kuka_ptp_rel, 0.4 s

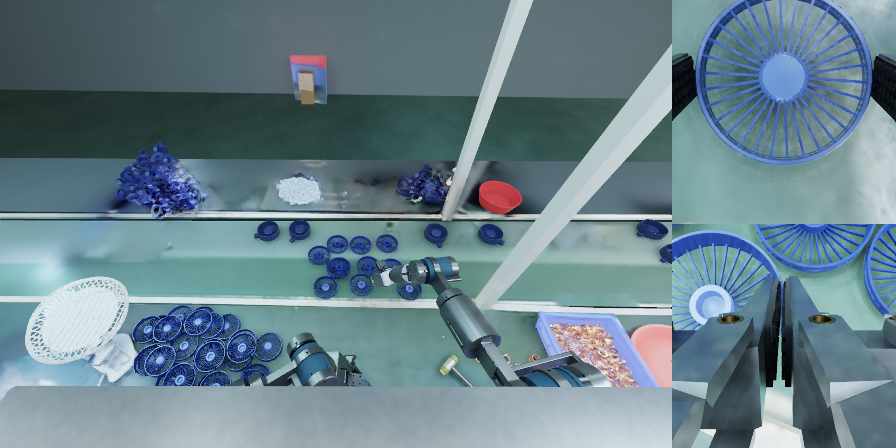R joints 128 -96 -101 -37 8 46 -13, 588 -123 43, 46 18 -87, 37 -93 1, 2. L joints -84 -105 149 -78 0 72 38, 230 -55 32, -5 -36 -93, -99 10 1, 86. Torso joints 206. Base. Camera 52 1 947, 66 1 -75, 0 -100 -1

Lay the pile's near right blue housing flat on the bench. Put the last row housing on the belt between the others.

R: PTP_REL {A1 0.25, A2 -0.02, A3 0.01, A4 1.01, A5 0.35, A6 -1.06, A7 -0.36}
R: GRIP(0.0)
L: PTP_REL {A1 -0.04, A2 -0.10, A3 0.17, A4 0.86, A5 0.66, A6 -0.83, A7 -0.26}
L: GRIP(75.2)
